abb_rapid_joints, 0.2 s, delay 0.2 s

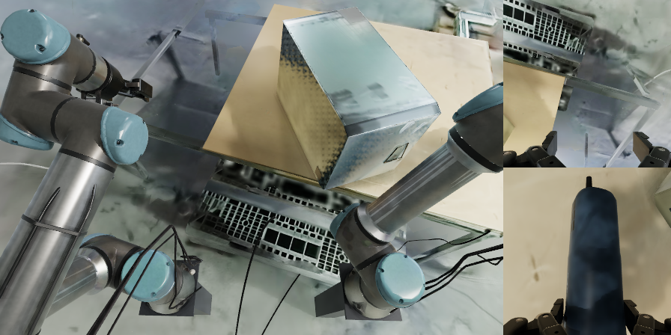R joints 29 -63 90 -108 -70 -31, 484 -720 97, 23 31 -93, 48 79 38, 69. L joints 72 -125 111 -104 -81 -15, 384 366 417, 48 1 -88, 0 100 1, 88. Camera -119 48 933, 51 1 -86, 2 -100 0
T_ROB_R: MoveAbsJ [29.1,-63.0,90.3,-107.8,-69.9,-31.2], vmax, fine, tool0;
T_ROB_R: g_MoveTo 69.5;
T_ROB_L: MoveAbsJ [72.4,-125.3,111.3,-103.8,-81.2,-15.1], vmax, fine, tool0;
T_ROB_L: g_MoveTo 87.6;

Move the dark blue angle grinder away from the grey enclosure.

T_ROB_R: MoveAbsJ [26.0,-63.0,90.1,-106.2,-70.4,-34.4], vmax, fine, tool0;
T_ROB_R: g_MoveTo 32.2;
